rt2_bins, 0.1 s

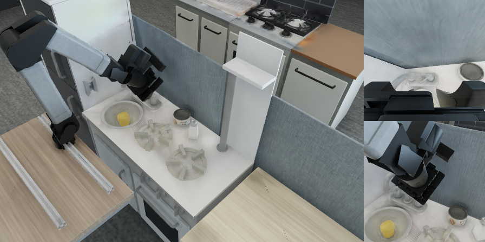R 330 23 97, 71 25 -66, 0 -94 -35, 62. Camera -179 -695 796, 50 51 -70, 71 -70 0

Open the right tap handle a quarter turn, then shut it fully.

0 128 128 128 128 128 128 47
